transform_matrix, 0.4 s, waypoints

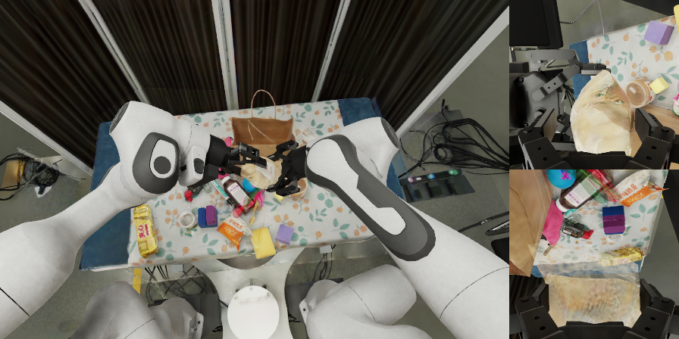R 349 -94 318, 10 70 -71, -99 15 0, 75. L 348 -48 377, -10 -71 -69, 8 69 -72, 74. Camera 61 -36 1045, 39 -3 -92, -11 -99 -2
right matrix: -0.104 -0.989 0.103 0.349 -0.704 0.146 0.696 -0.094 -0.703 0.000 -0.711 0.318; gripper: 0.075
left matrix: -0.992 0.085 -0.099 0.348 0.130 0.689 -0.713 -0.048 0.007 -0.720 -0.694 0.377; gripper: 0.074

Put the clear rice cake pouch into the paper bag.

right matrix: -0.104 -0.989 0.103 0.350 -0.696 0.147 0.702 -0.094 -0.710 0.001 -0.704 0.318
left matrix: -0.992 0.087 -0.088 0.353 0.124 0.702 -0.701 -0.055 0.000 -0.706 -0.708 0.368; gripper: 0.047
